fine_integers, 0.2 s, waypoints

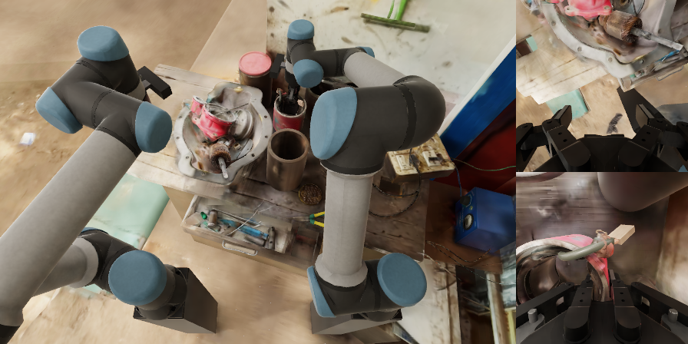R 643 -97 104, -1 -1 -100, 96 -29 0, 14. L 330 306 308, 3 0 -100, -68 -74 -2, 85. Camera -153 21 964, 50 1 -87, 1 -100 0
64308,-9678,10435,25190,18635,-200,1400,33048,30578,30763,-29175,11367,-370,8498

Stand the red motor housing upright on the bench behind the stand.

63974,-9648,8623,25136,18680,-290,40,33051,30577,30768,-29175,11367,-372,8500
